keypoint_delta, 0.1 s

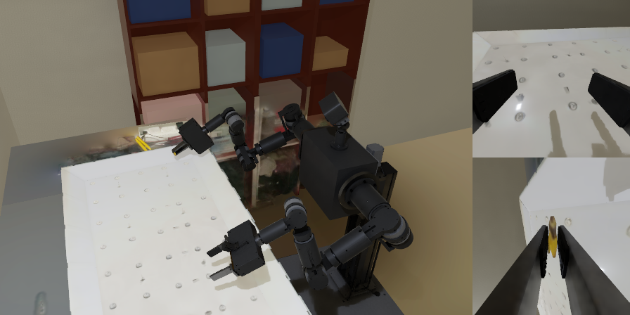R -275 1046 1579, -81 54 -23, 51 84 16, 10. L -71 1007 880, -84 52 -13, -15 -1 99, 86. Base. Head -17 40. Camera 1241, 0 56 83, 100 0 0

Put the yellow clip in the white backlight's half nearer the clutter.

R489507458512513488502497488 L500500500 B500500500
